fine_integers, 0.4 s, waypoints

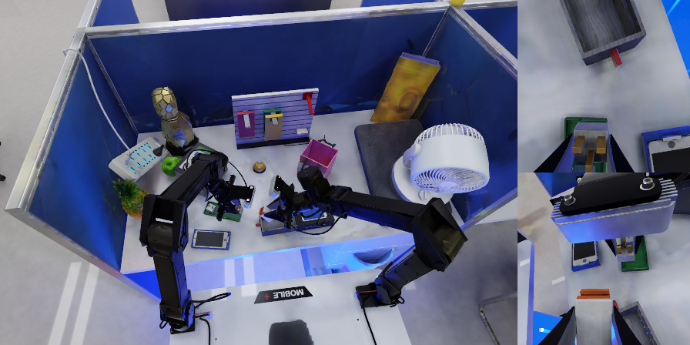R 258 19 138, 11 84 -53, 93 -28 -25, 26. L 311 117 73, -17 -40 -90, -94 33 3, 26. Camera -131 96 939, 56 -7 -83, -12 -99 0
25767,1904,13816,-18906,-12108,-7936,2589,31124,11697,7268,15877,-22270,3281,2575

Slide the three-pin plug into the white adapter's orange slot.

25775,1907,13829,-18906,-12101,-7957,0,26016,8769,12867,14164,-17399,5096,0
